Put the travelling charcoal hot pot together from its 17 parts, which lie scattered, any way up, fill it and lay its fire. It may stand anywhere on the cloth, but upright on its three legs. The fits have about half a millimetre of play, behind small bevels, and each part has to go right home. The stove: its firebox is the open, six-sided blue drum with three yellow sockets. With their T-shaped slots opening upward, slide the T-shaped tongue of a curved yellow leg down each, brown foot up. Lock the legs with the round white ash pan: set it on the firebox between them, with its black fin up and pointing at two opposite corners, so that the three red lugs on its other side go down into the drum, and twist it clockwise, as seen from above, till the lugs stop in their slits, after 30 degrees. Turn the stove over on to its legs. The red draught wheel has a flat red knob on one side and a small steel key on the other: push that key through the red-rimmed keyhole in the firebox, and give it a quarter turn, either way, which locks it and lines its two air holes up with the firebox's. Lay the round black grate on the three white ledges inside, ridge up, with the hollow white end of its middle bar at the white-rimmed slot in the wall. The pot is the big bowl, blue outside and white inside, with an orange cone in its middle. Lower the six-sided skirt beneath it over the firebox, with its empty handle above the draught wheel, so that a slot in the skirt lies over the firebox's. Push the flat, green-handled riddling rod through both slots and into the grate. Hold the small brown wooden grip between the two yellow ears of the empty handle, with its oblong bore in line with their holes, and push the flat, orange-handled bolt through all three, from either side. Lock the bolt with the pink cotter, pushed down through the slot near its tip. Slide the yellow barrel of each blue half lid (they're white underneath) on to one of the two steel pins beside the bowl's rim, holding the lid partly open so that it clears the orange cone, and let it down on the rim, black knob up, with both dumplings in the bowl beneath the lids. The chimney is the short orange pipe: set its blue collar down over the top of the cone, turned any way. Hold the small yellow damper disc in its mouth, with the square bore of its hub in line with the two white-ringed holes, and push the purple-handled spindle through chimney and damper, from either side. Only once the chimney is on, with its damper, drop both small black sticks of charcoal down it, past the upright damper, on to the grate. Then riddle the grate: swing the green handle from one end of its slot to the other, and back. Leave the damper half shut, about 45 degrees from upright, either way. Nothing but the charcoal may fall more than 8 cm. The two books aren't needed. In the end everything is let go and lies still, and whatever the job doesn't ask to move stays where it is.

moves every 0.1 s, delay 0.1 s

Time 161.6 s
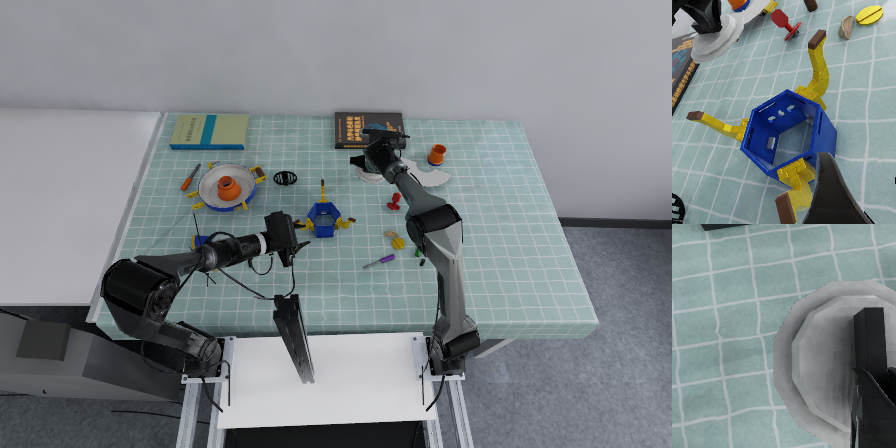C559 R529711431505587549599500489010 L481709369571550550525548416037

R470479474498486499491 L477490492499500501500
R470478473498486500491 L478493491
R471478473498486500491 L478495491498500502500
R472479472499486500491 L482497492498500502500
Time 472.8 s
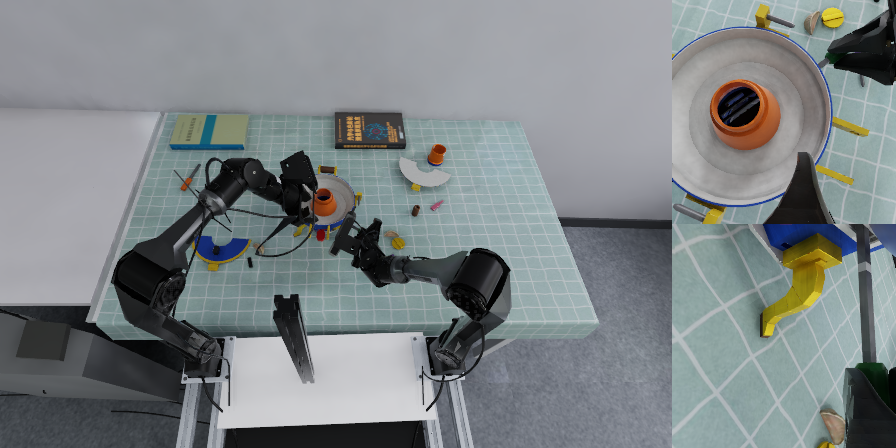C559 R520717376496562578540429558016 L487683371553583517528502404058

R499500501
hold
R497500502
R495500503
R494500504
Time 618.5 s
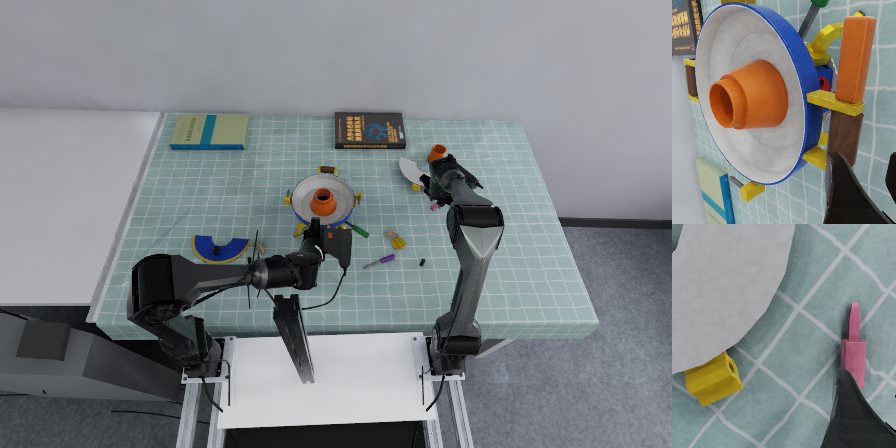C559 R583732413520596518565501424028 L490701361507571570493571430026

R503510504
R503510502
R503508502
R502508502
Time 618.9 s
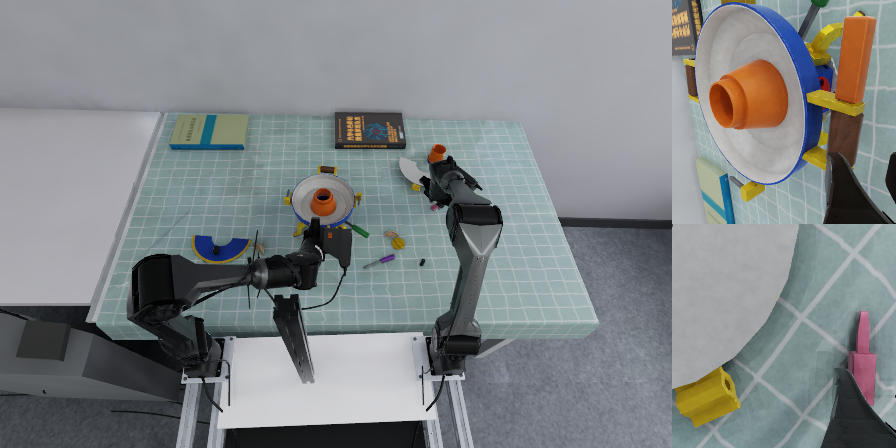C559 R584735414519596518565501424028 L490701361507571570493571430026

R502506501
R502506501
R503506501
R503505501
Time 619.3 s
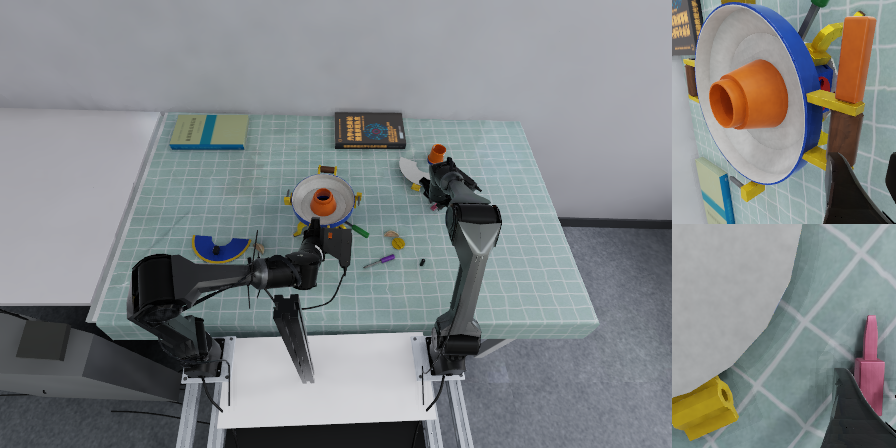C559 R584738414519597518565502424028 L490701361507571570493571430026

R503504500
R502502500
hold
hold
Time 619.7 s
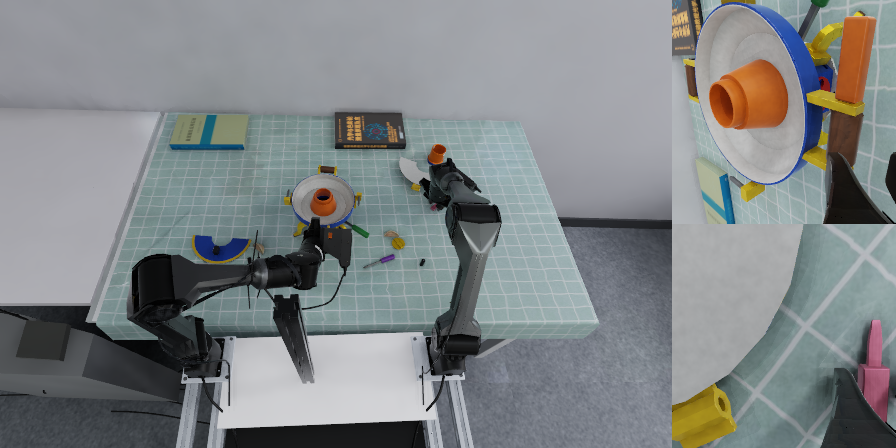C559 R585739415519597518565502424028 L490701361507571570493571430026

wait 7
R500500499500500500472
R500500499500500500472
R500500499500500500487
R500500499500500500487
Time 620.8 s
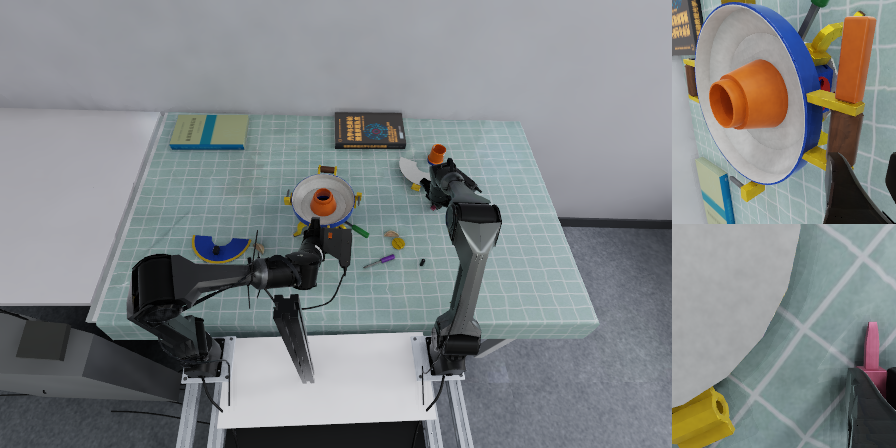C559 R585739415519597518565502424013 L490701361507571570493571430026

R500500499500500500487
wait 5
R499497499
R497494499
R497486499
R497478498
R497472498
R497469498
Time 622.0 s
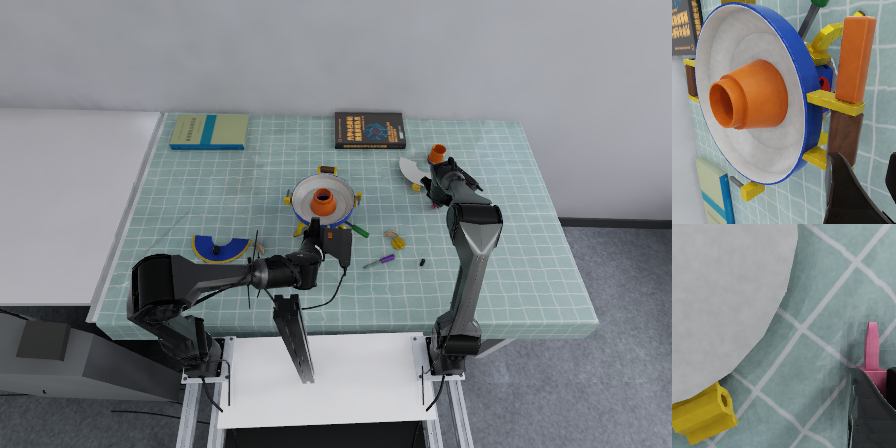C559 R585736414519596519564502423013 L490701361507571570493571430026

R496474499
R495480499
R495488500
R495492500
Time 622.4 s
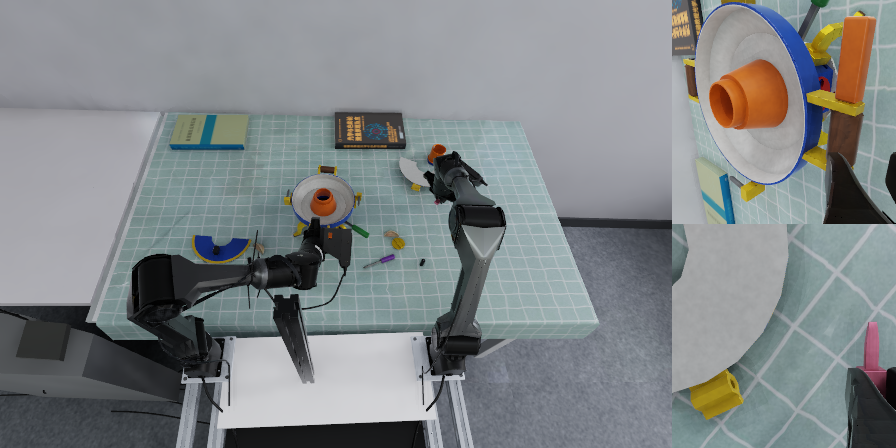C559 R586729414520596518563502423013 L490701361507571570493571430026

R495494501
R495494501
R495494502
R495494502
R495494501
R495495501
R495495501
R495495501
R495495501
R495495501
R495495501
R488493498499498501490
R483493494499497501490
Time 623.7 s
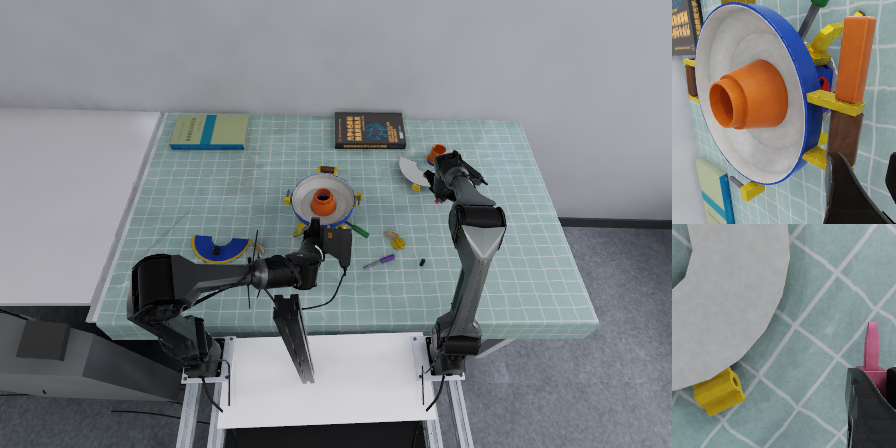C559 R585728414519596518564502423013 L490701361507571570493571430026

R473492486499496500490
R467493479499496500490
R469495478499497500490
R471495476499497500490
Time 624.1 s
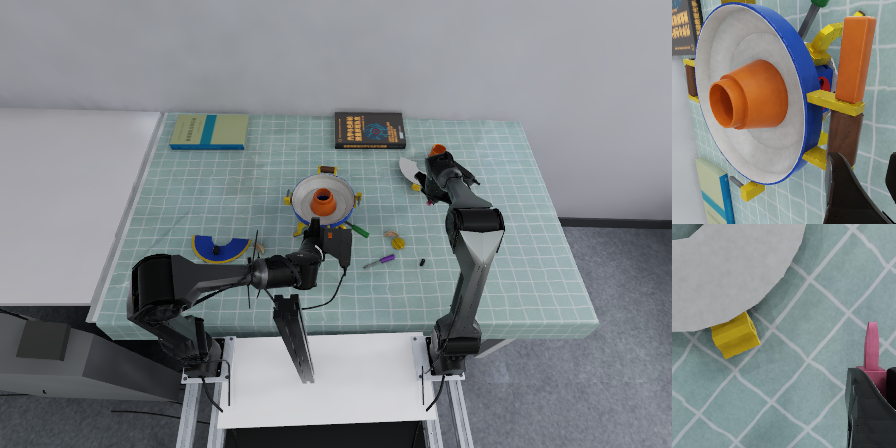C559 R576726410518597518567501426013 L490701361507571570493571430026

R472495474500496500490
R470495472500496500490
R478496481501497500490
R479497480501497500490
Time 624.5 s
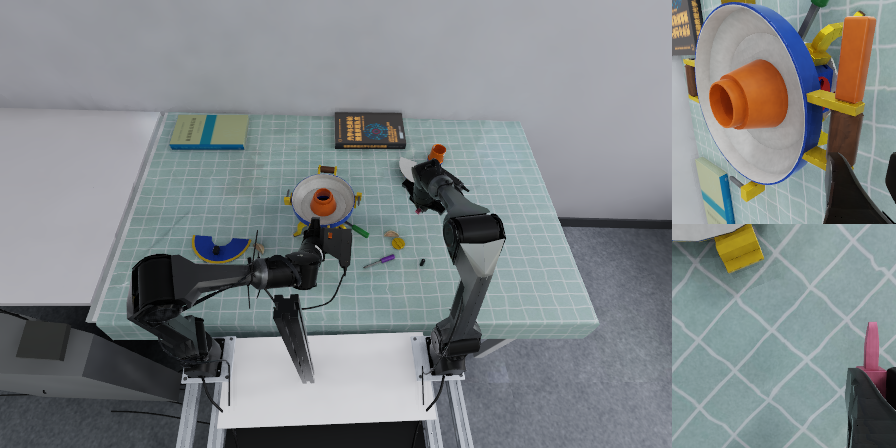C559 R566724401517597517571500429013 L490701361507571570493571430026

R478497476501496500490
R475497470501495499490
R481498478501496499490
R483499477501496500490
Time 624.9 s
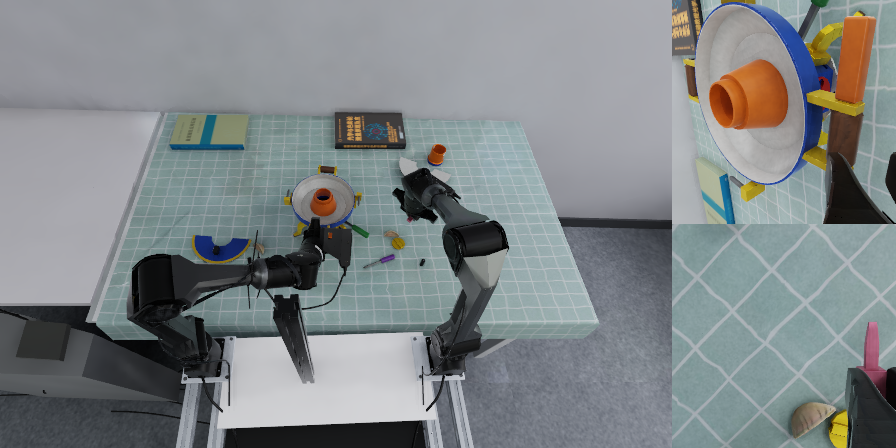C559 R559722392516597518574500433013 L490701361507571570493571430026

R483500472501496500490
R481500466501496500490
R485500476501497500490
R487501475501496500490
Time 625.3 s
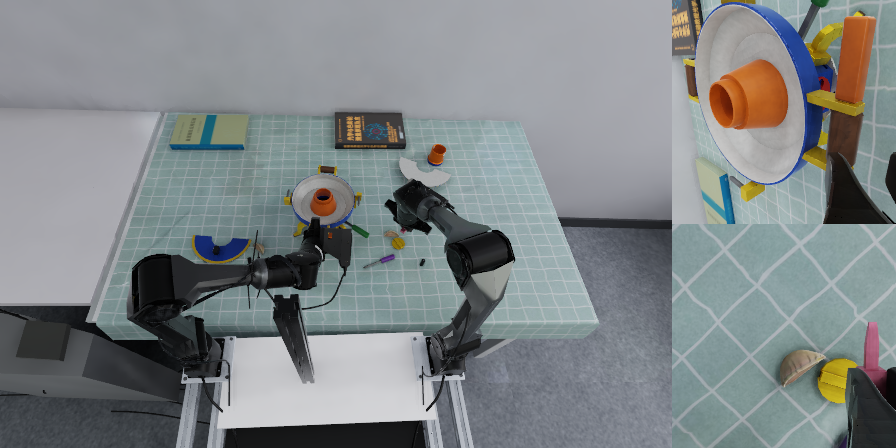C559 R553722382515597518577500436013 L490701361507571570493571430026

R488502470501495500490
R487502462501495499490
R490502473501496500490
R493503473501496500490
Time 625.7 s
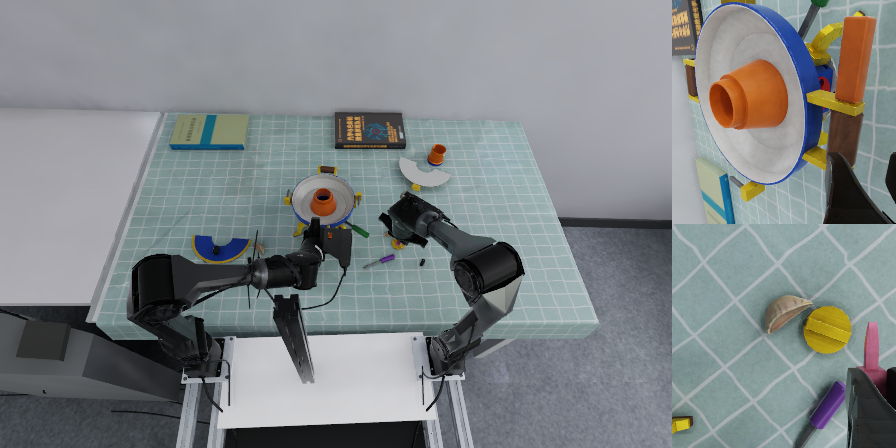C559 R548722372514597519580500440013 L490701361507571570493571430026

R494504468501495500490
R494506461501495500490
R495505472501496500490
R498506472501496500490
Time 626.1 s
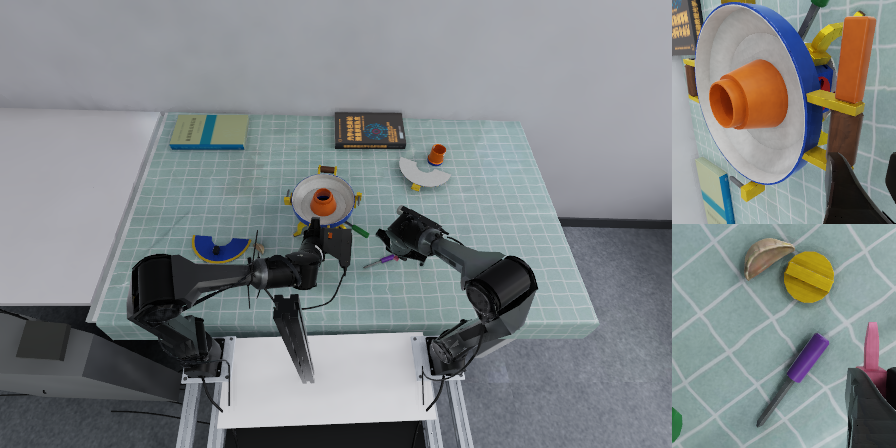C559 R546722360513597520583500444013 L490701361507571570493571430026

R500508468501495500490
R502510461500494499490
R502507473500496499490
R504510476501496500490
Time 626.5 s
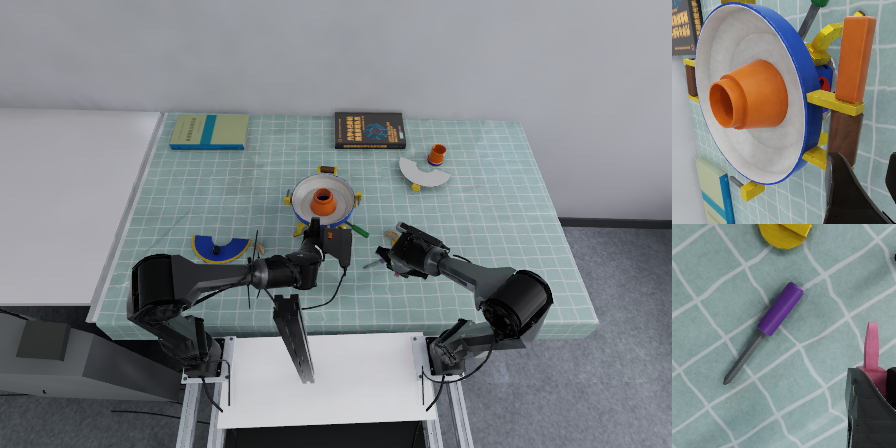C559 R546724349512597520586500449013 L490701361507571570493571430026

R505513477501496500490
R505514478501496500490
R504516486
R503516493
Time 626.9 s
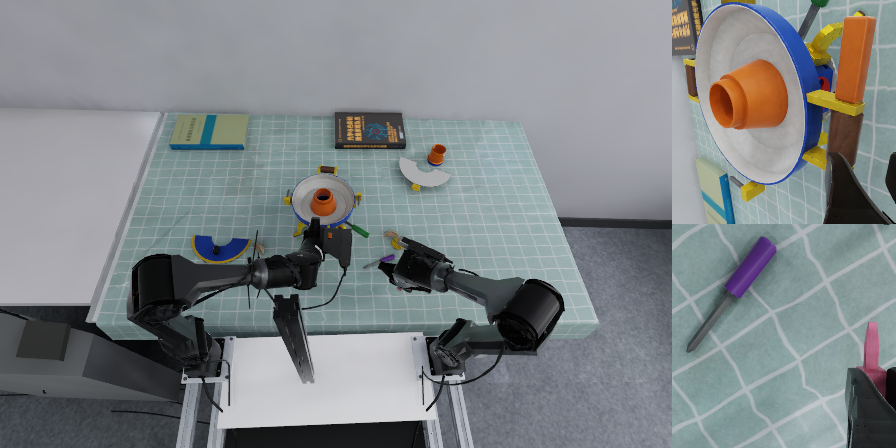C559 R548728342512597521588500452013 L490701361507571570493571430026

R502516496
R501515498
R501514499
R501513500
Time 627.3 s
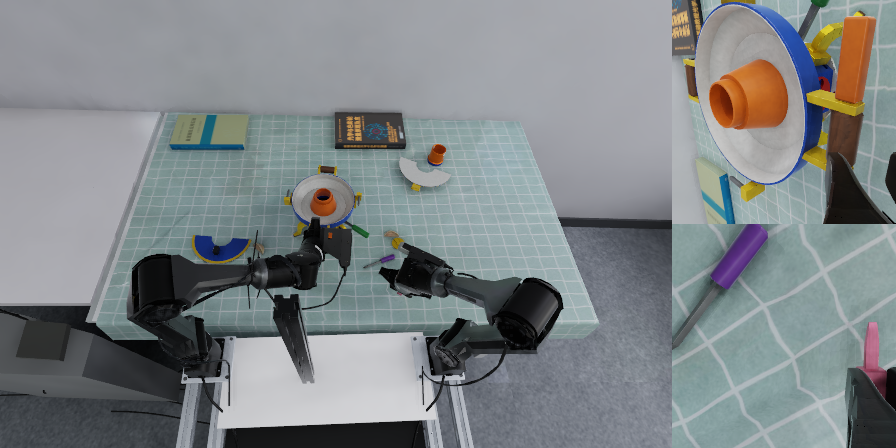C559 R548732340511597522588501453013 L490701361507571570493571430026

R502513500
R502511500
R502510499
R502510499
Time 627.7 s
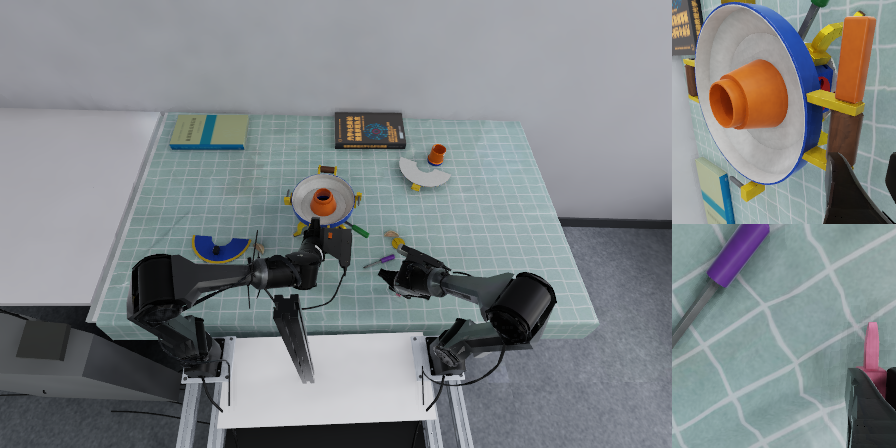C559 R548735341510597523588502453013 L490701361507571570493571430026

R503508499
R502507499
R503505499
R503505498
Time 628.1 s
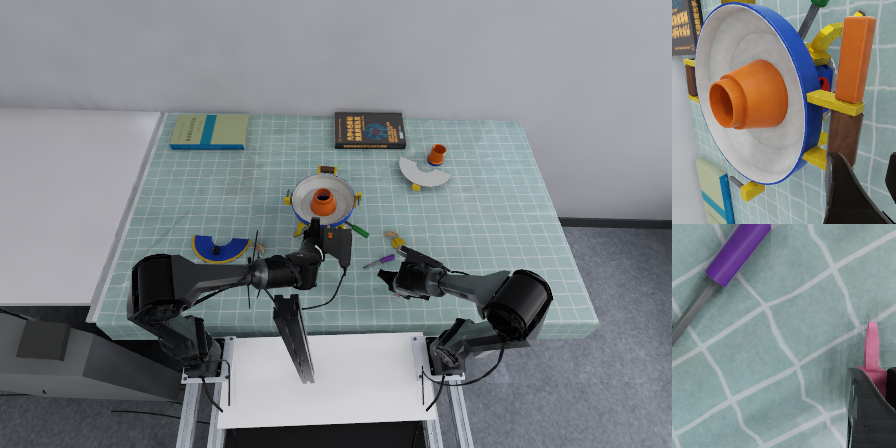C559 R548736341510597523589502454013 L490701361507571570493571430026

R503504498
R503504498
R503504498
R503504498
R503504498
R503504499
R502503499
R501502500
R501502500
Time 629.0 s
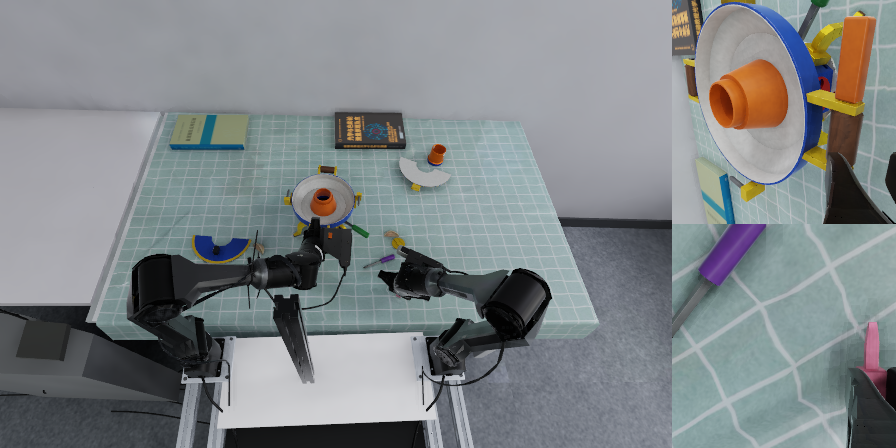C559 R548736341511597523589501454014 L490701361507571570493571430026

R501502500
R501502500
hold
hold
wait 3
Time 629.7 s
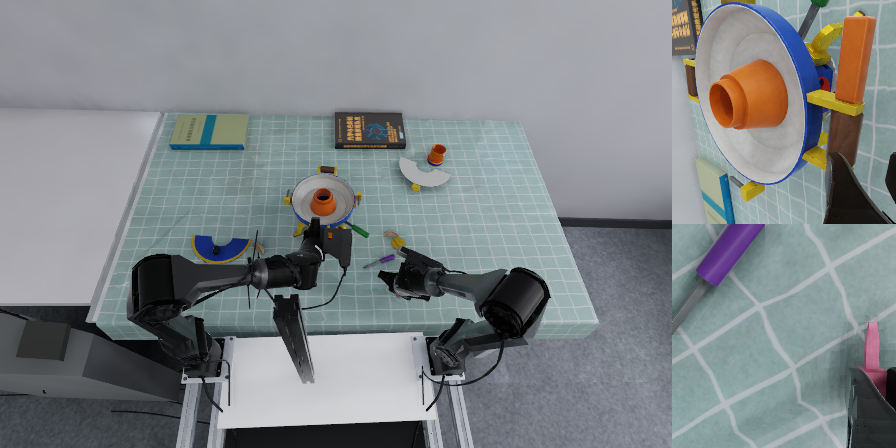C559 R548737341511597522589500454014 L490701361507571570493571430026

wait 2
R500501500
R500503499
R499504499
R499505500
R499505500
R499504500
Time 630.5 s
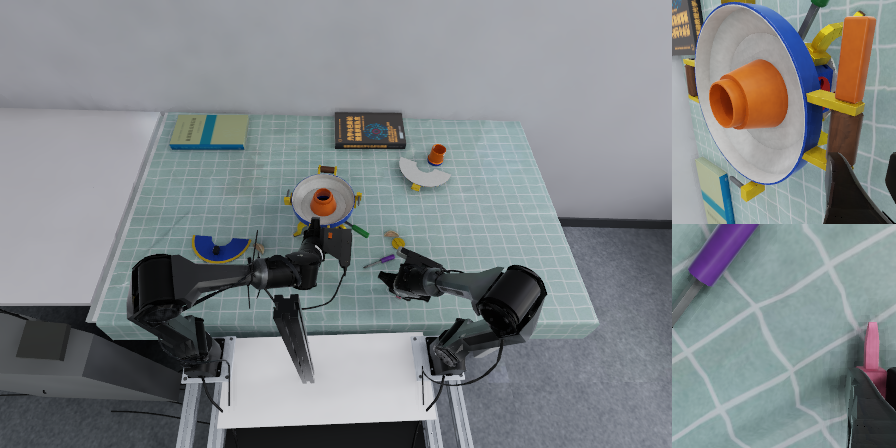C559 R549738340511597522588500453014 L490701361507571570493571430026

R499502500
hold
hold
hold
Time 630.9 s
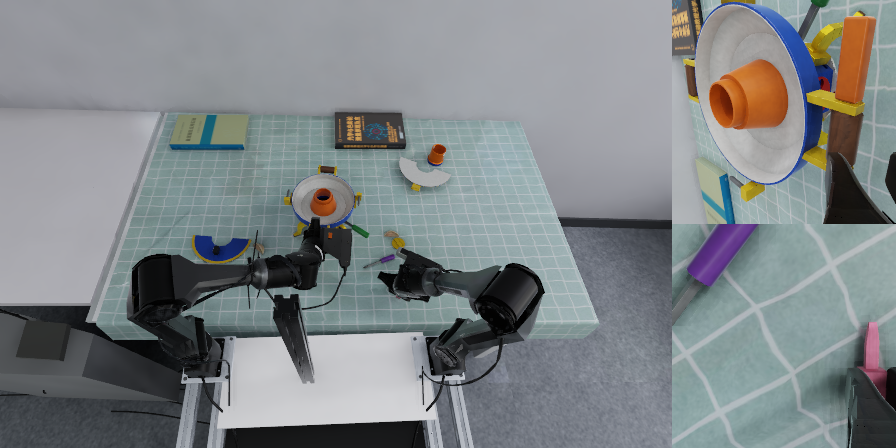C559 R549739341511597522588500453014 L490701361507571570493571430026

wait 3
R500501500500499500514
R500501500500499500512
R500500500500499500509
R500499500
hold
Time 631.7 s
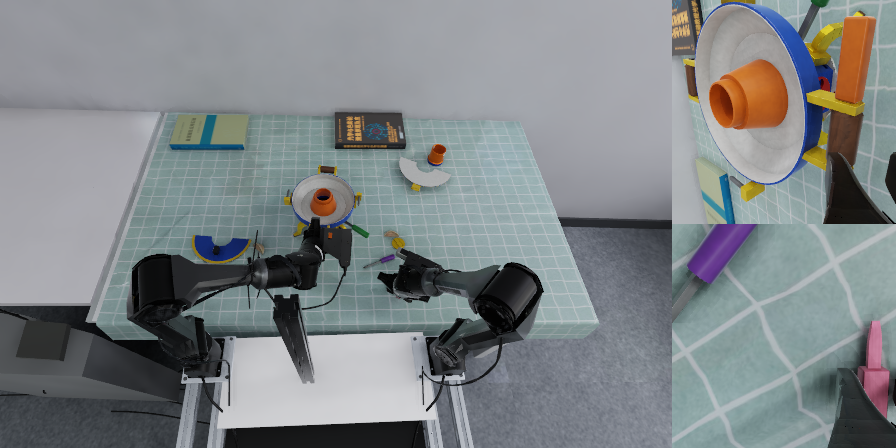C559 R548739341511597522589501454024 L490701361507571570493571430026

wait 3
R500496499
R500493499
R498485497
R498479495
R498479495
R498483496
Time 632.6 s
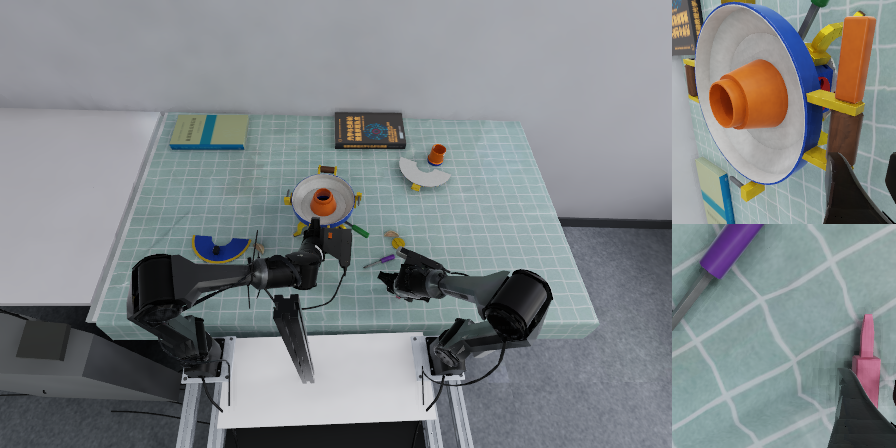C559 R548736340510597523589501454024 L490701361507571570493571430026

R499489498
R499493499
R498495500
R498496500
